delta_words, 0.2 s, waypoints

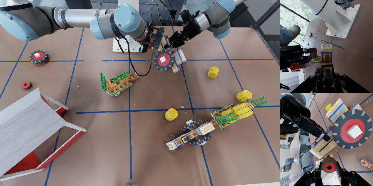R 80 468 535, 37 76 53, -28 64 -72, 52. L 182 486 520, -72 66 -19, 57 73 37, 32. Camera 700, 4 90 42, 100 -5 0

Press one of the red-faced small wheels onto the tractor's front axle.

R down 2 away 1 close 10 L right 0 close 10
